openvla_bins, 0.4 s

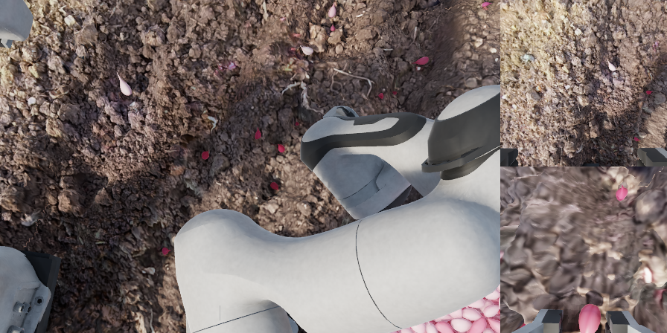R 199 -27 1180, -24 0 97, 63 76 15, 29. L -382 -180 818, 0 28 96, 99 14 -4, 78. Camera 1161, 0 -26 -96

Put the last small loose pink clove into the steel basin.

128 128 128 129 128 127 95 128 128 128 128 128 128 255
